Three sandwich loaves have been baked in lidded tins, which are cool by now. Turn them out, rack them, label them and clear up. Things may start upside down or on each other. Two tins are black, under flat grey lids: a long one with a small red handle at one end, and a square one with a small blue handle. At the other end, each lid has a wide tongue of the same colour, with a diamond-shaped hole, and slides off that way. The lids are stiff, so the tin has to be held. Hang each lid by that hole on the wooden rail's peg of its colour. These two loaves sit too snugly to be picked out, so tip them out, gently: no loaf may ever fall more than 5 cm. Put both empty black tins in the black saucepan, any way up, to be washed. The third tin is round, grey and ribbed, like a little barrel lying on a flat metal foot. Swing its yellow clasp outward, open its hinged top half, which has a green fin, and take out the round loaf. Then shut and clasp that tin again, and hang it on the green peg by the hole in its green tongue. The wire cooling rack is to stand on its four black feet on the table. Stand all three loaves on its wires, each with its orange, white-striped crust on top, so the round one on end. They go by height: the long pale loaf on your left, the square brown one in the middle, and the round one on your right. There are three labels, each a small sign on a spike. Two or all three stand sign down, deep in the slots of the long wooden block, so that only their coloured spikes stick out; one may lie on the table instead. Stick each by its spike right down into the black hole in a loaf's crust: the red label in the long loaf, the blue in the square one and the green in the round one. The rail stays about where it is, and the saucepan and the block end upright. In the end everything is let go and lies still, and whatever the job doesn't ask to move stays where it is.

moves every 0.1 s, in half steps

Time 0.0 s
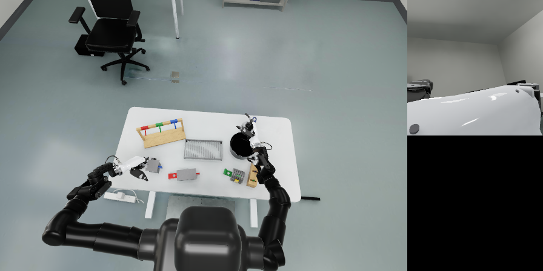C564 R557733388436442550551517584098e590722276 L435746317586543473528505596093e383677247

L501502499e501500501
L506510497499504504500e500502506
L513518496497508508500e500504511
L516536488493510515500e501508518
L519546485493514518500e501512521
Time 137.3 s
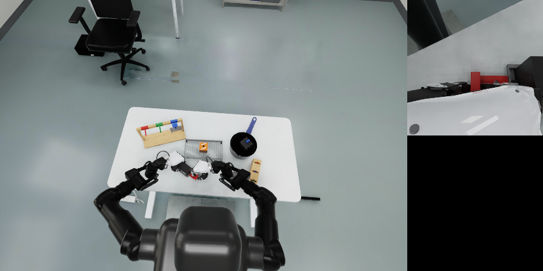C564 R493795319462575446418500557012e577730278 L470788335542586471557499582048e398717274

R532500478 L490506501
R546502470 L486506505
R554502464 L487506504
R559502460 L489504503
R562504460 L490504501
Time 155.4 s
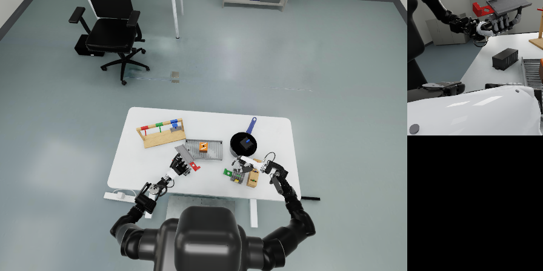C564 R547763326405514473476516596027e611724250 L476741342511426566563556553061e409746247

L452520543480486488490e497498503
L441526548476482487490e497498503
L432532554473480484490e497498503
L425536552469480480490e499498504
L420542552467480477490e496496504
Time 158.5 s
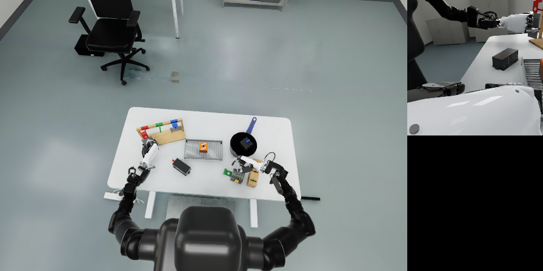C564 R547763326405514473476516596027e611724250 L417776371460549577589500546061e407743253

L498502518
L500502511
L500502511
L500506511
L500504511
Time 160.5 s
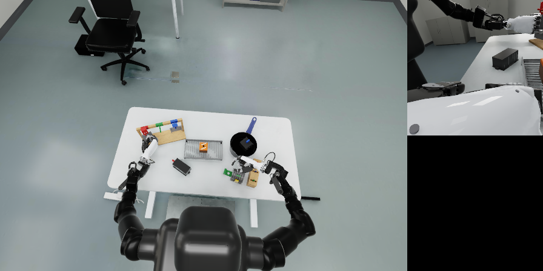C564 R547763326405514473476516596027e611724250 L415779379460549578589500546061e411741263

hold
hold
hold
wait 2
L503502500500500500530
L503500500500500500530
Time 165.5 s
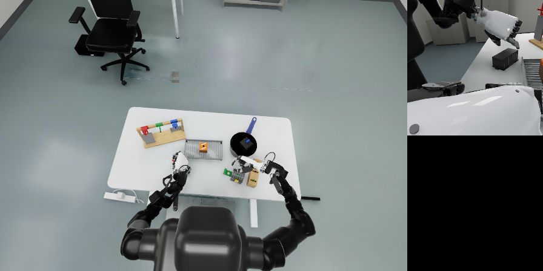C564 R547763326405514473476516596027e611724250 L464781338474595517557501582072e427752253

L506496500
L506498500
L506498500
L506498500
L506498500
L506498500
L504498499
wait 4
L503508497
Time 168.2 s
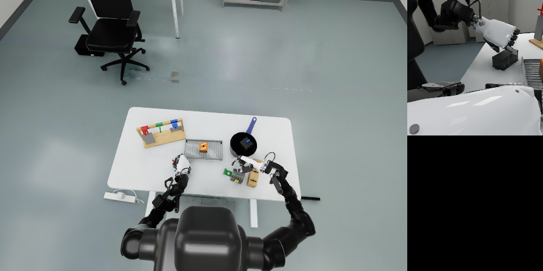C564 R547763326405514473476516596028e611724250 L467787337475595518558500581072e433755245

L499512499
L499510499
L499506499499500501460
L500502500500500500460
L499502501500500500460
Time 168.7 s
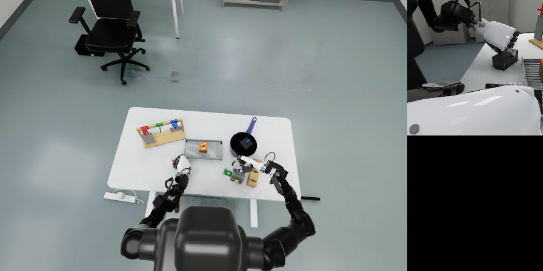C564 R547763326405514473476516596028e611724250 L467789337475595518558500581048e434755245

L499502501500500500460
L497502500500500500460
hold
hold
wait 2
L497484500
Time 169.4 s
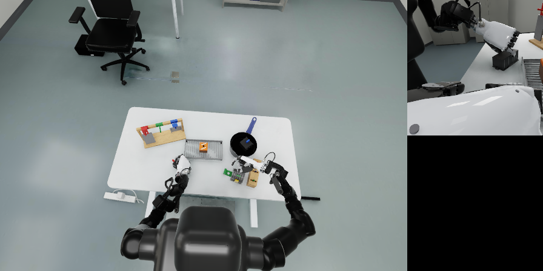C564 R547763326405514473476516596028e611724250 L467788337475595518558500581048e433755245

L497464500
L501450504
L501448507
L500450506
L500448506
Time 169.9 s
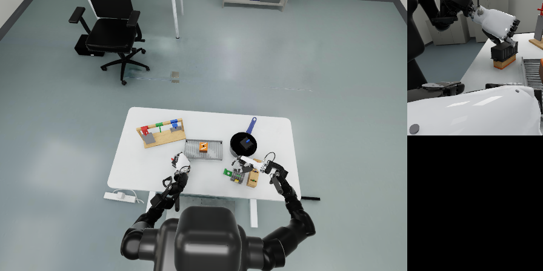C564 R547763326405514473476516596028e611724250 L467778336476596517558501581048e431754250

L500466506
L500484506
hold
hold
hold
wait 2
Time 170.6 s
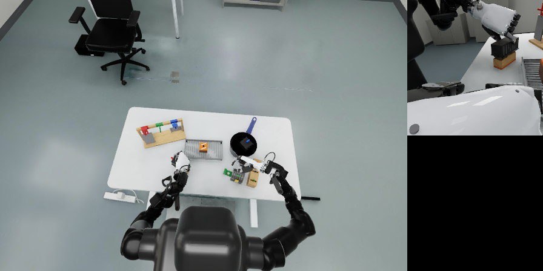C564 R547763326405514473476516596028e611724250 L467775337475595518558500581048e430753252

hold
L498494507503502503490e497498503
L494482520513506510490e491496505
L491464537525512517490e483494505
L488444548538516525490e474492505
L496426554546522531490e467490506
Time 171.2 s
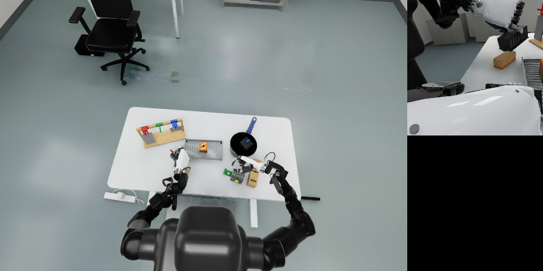C564 R547763326405514473476516596028e611724250 L466765345465584541567492574048e426752253

L512412550553530535490e462486506
L532404539559536538490e456484506
L553406518560544537490e453480506
L574414496557552537490e452476505
L588432468553556538490e450474506
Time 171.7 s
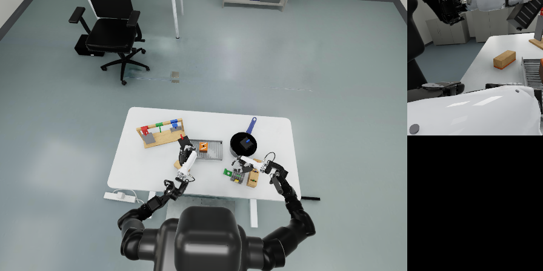C564 R547763326405514473476516596028e611724250 L481741349474536589594488532048e415747255

L599456441547562535490e453472506
L599482421540564533490e455470505
L587510406530564532490e457470505
L571530398522560529490e460470502
L553544396514554526490e466472502
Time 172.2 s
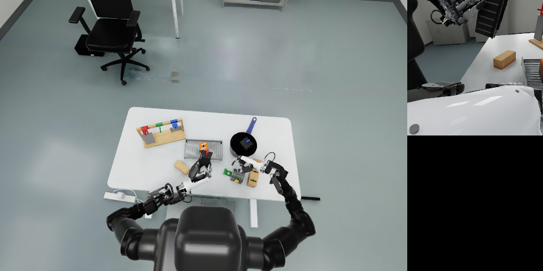C564 R547763326405514473476516596028e611724250 L506740324526506596596513473048e405740256

L537548403508548523490e470474501
L521544418504540518490e476478501
L508536439501530516490e482484501
L501524466500516508490e489490500
L500510489e496496501
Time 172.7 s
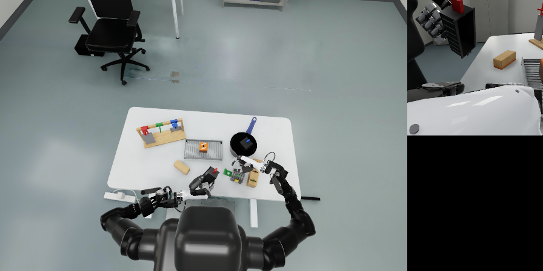C564 R547763326405514473476516596028e611724250 L511748308551509586582525449048e400736256

hold
hold
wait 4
R494492503506496497500e500498503
R476468507520484495500e497490517
R450436509537470492500e494480534
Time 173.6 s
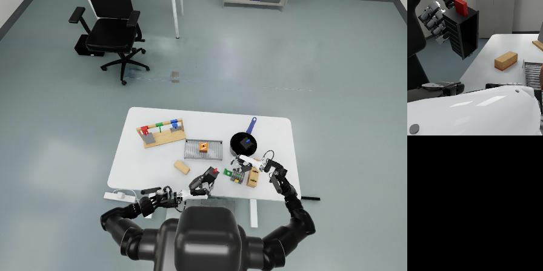C564 R544759327408520468469508595028e610723253 L511749308551509586582525449048e400736256

R433414506550458488500e491472548
R425404497555448486500e486462555
R425406486557444481500e485456556
R435416476554446478500e483452552
R450432474547450480500e486454544
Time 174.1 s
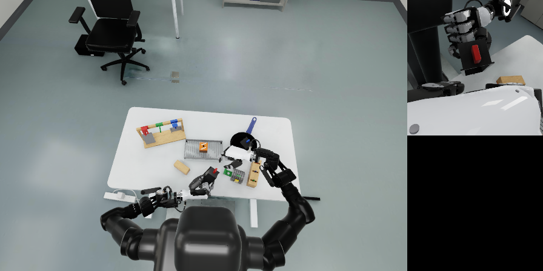C564 R527739323434554448428477566028e608714264 L511749308551509586582525449048e400736256

R465450475536462482500e488462534
R479470484521478488500e491474520
R492488494509490495500e497488508
hold
hold
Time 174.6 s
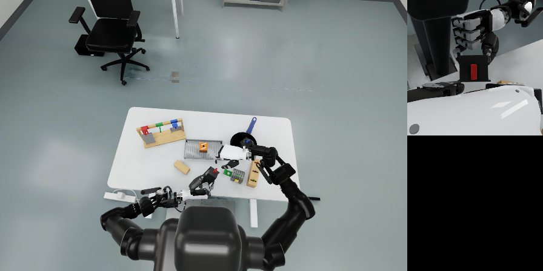C564 R523733321446566447418474551028e606709268 L511749308551509586582525449048e400736256

hold
hold
R492510491
R486516486
R488512487
R492510491500498500500
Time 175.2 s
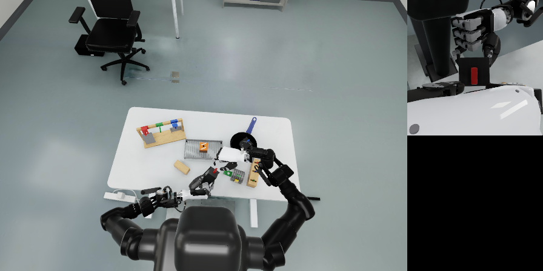C564 R521736319447566447418475551028e606710268 L511749308551509586582525449048e400736256

R492510491
R490512490
R492510491
R492510491
R492510491e500496500
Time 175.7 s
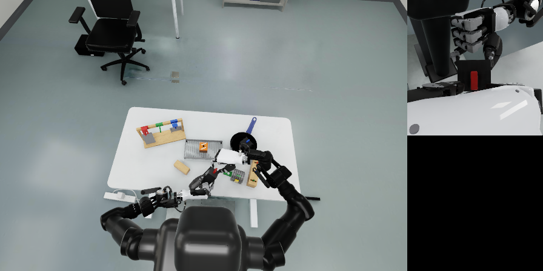C564 R519738317447566446417475551028e606711267 L511749308551509586582525449048e400736256

R492508491e501494501
R497504497501500499470
R500500500501500499470
R501498501500500500495
hold
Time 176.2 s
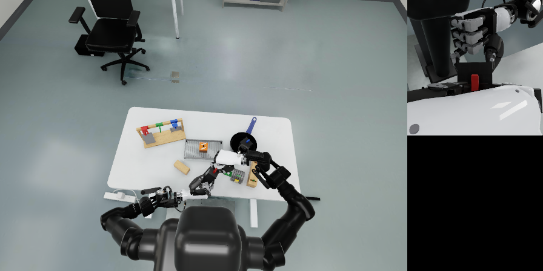C564 R519739316448566446417475550009e606711267 L511749308550509586582525449048e400736256

hold
hold
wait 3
L499500499501500501527
L499500499501500501527
L499500499500500500518
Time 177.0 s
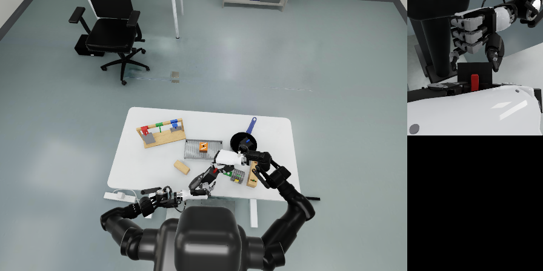C564 R519739316448566446417475550009e606711267 L511748308551509586582525449065e400736256

hold
hold
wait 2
L494500494
L492498489
L492498486
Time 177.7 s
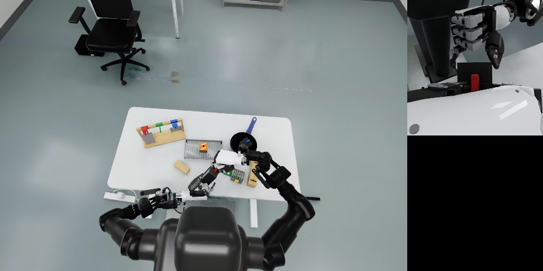C564 R519739316447566446417475550009e606711267 L510748306551509586582525449066e399735255

L490500487
L492500489
L493500490
L495498491
L495498491
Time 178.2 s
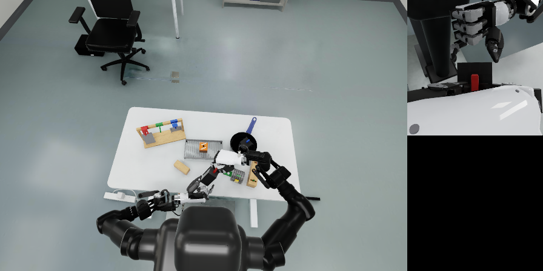C564 R519739316447566446417475550009e606711267 L508748303551509586582525449066e397734253

L495500491
L495500491
L496498493
L496498493
L496500493
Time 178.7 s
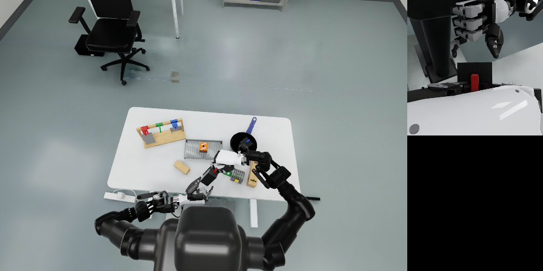C564 R519739316447566446417475550009e606711267 L507748302551509586582525449066e396733252

L495500491
L495498491
L495498491
L496500493
L496500493
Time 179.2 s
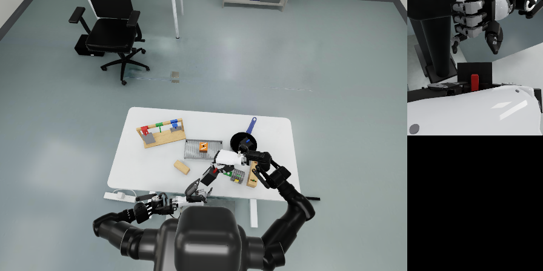C564 R519739316447566446417475550008e606711267 L506748300551509586582525449067e395733250

L497498494
hold
hold
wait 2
R505506514500504494496e497494506
R520518553503516483496e491480517
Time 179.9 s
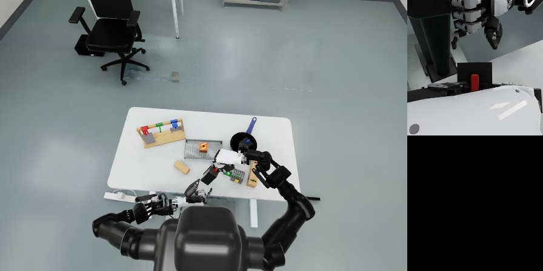C564 R520740319448568448418478553008e606709268 L506748299551509586582525449067e395732250

R546530600505530468496e484462529
R578526636509542458496e477446539
R607508655514550451496e471434539
R628484654518552449496e470428535
R633456636521550452496e470430526
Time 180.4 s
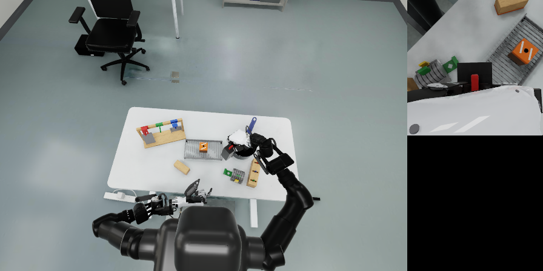C564 R546744354464590476443500582008e600696276 L506748299551509586582525449067e395732250

R618444603521542461496e476442518
R574454559513526476496e484462510
R528478523504510490496e493484504
R504494504
hold
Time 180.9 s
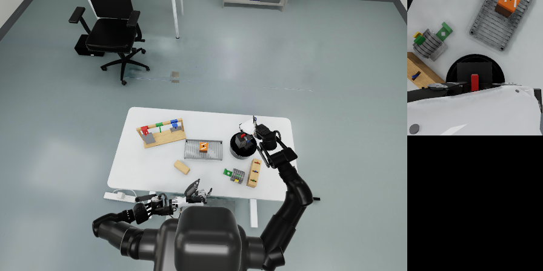C564 R559736365475596488457500590008e597689278 L506748299551509586582525449067e395732250

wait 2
R500520500
R500538500
R500548497
R500546497
R499538499
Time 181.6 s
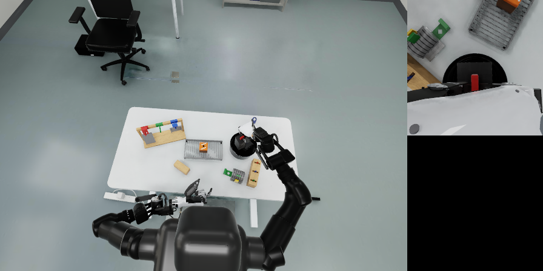C564 R559744365475596488457500590008e597692278 L506748299551509586582525449067e395732250

R499532499
R500528500
R501530499
R501530499
R501528499
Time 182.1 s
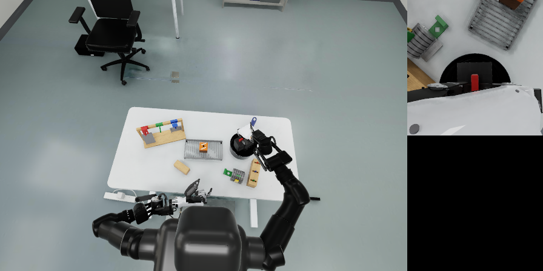C564 R559751365475596488457500590008e597696278 L506748299551509586582525449067e395732250

R501528499
R503528500
R501530499
R500530500
R500530500
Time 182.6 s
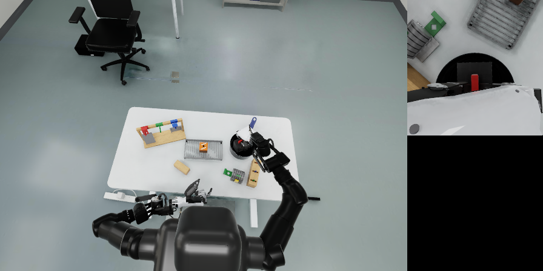C564 R559757365475596488457500590008e597698279 L506748299551509586582525449067e395732250

R501528499
R500526497
R501522499
R500520500
R500518500
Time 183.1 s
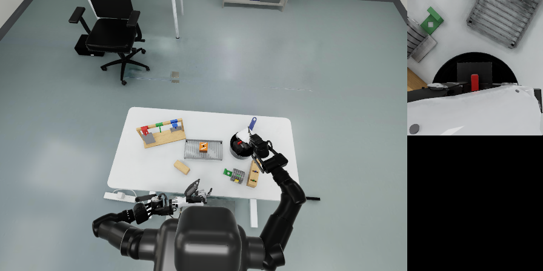C564 R559762365475596488457500590008e596701279 L506748299551509586582525449067e395732250

R499518499
R500518497
R501516499
R501510499
R500504500
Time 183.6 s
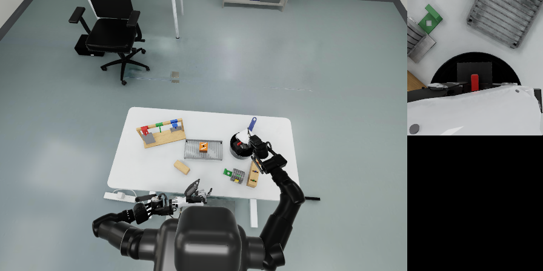C564 R559765365475596488457500590008e596702279 L506748299551509586582525449067e395732250

hold
hold
R500502500500498500526
R500502500500498500526
R500502500500500500515
R500502500500500500505
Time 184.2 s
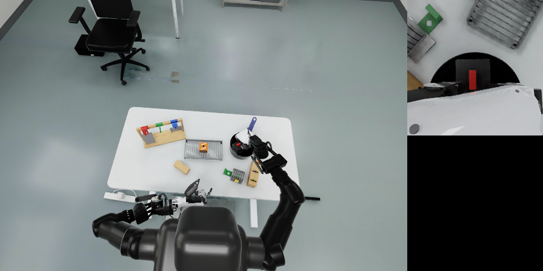C564 R559765365475596488456500590023e596702279 L506748299551509586582525449067e395732250

hold
hold
hold
R499484499
R496466496
R496454499501500499539
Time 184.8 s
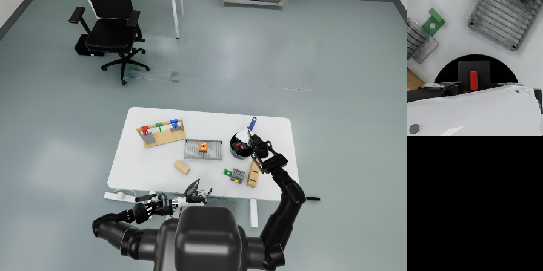C564 R559762364475596487456501590033e596701279 L506748299551509586582525449067e395732250

R494452500503500500539
R497470500501502501519
R501488501500502500505
hold
hold
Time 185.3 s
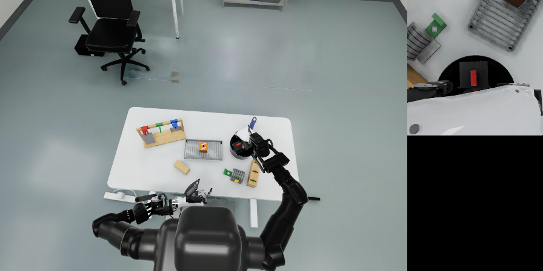C564 R558757364475596488457500590059e597698279 L506748299551509586582525449067e395732250

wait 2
L500502500e499500501
L500502503503500503500e500498503
L499502504508500506500e500498503
L498502507513500507500e500498503
L498502507515500507500e500498506
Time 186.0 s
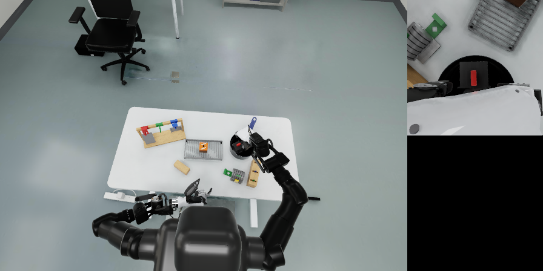C564 R558757364475596488457501590059e597698279 L506748299551506586581530450067e395732250

L497504511520500509500e501498507
L497508511522502512500e500498508
L497508514525502515500e500496508
L495506515528500515500e500496508
L494506517532500516500e500496511
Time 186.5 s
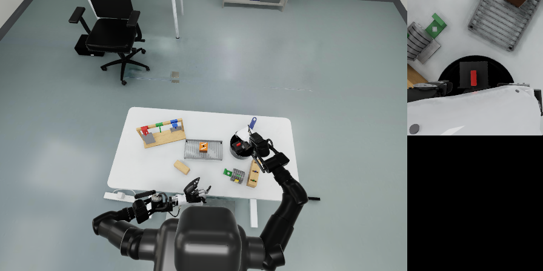C564 R558757364475596488457500590059e597698279 L505750302552491585575552460067e395731252

L494508517534502518500e500494511
L494506520536502518500e501494513
L494506520541502519500e501494513
L495506518542504521500e501494513
L495504521542504521500e500494514
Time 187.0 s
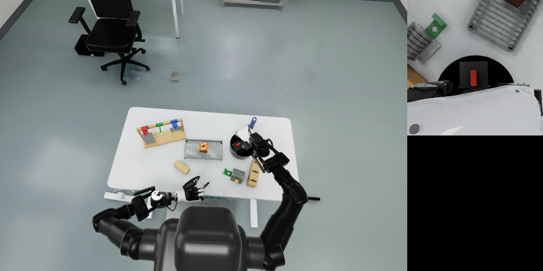C564 R558757364475596488457500590059e597698279 L504751306558471576563575481067e394730255

L495502521545504521500e501492516
L494502520548506521500e501492516
L494502520549508522500e501492516
L494504520552508522500e501492516
L495502518552508522500e501492516
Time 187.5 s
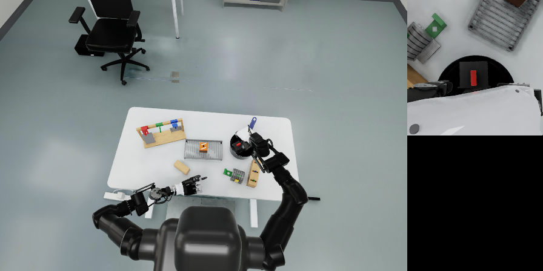C564 R558757364475596488457500590059e597698279 L503752309571453553546587516067e395728259

L497504517550508524500e501490516
L495502515552510522500e501490516
L496504513552514522500e501490516
L496508513552514525500e501488516
L496510513552514525500e501488516
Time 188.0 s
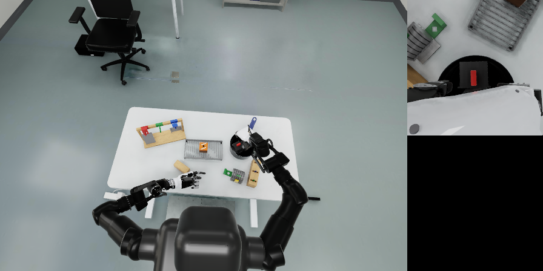C564 R558757364475596488457500590059e597698279 L502754312586452520532579553067e395725262

L493512513552516525500e501488516
L491516511552518525500e501488516
L488518511550518526500e501488516
L487520512549518528500e500488514
L486524514549518528500e501488516
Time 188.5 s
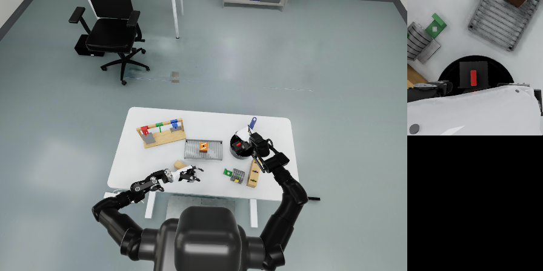C564 R558757364475596488457500590059e597698279 L500758313595471488527557578067e395723266

L484526515546520528500e503488514
L480528517545520529500e501488513
L477528519542518529500e501486513
L473530521540518531500e501486513
L471530525540520531500e501488513
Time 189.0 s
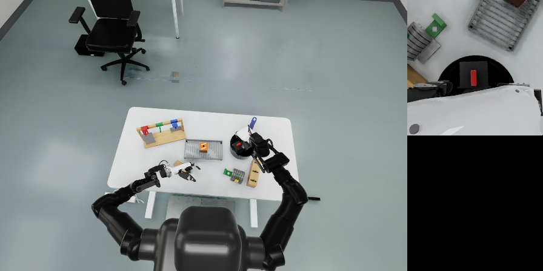C564 R558757364475596488457500590059e597698279 L494768316592512463533527591067e395720269

L468530528538518530500e503488511
L466528528535518530500e501488510
L464526529532518530500e501488510
L461524535531516529500e501488510
L461522535529514527500e500488508
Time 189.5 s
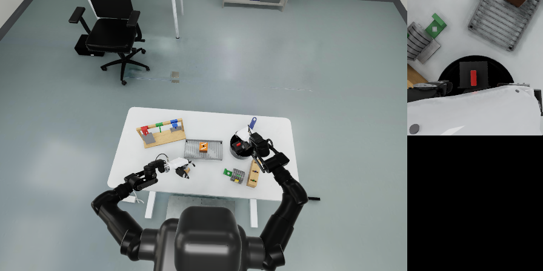C564 R558757364475596488457500590059e597698279 L485776323577549458543509590067e396717272

L458522535526512527500e500488508
L458518535525512526500e501490507
L458514535523512527500e501490507
L461512532521510524500e501492507
L465508533518508522500e500492506
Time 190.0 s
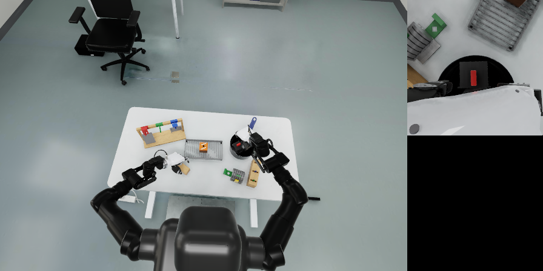C564 R558757364475596488457500590059e597698279 L475780330559572463551502586067e396715273

L465508530517508520500e500492506
L468504528515506519500e501492504
L471502525512504516500e500494503
L477502522510504513500e500496503
L481500518508504509500e500496503
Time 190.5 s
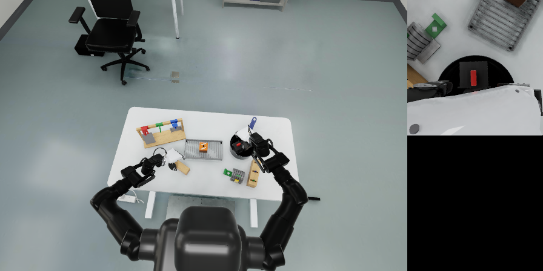C564 R558757364475596488457500590059e597698279 L467782336544584469556501583067e396713274

L488498514507502507500e500496503
L493498510e501498501
L497498506e500500500
hold
hold
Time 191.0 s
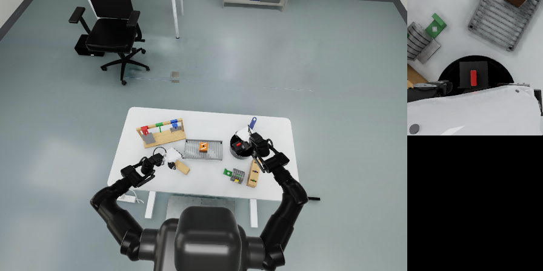C564 R558757364475596488457500590059e597698279 L466782338541587471557500582067e396713274

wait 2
L500508500500500500496
L501514496
L504516493
L504514496
L503512497
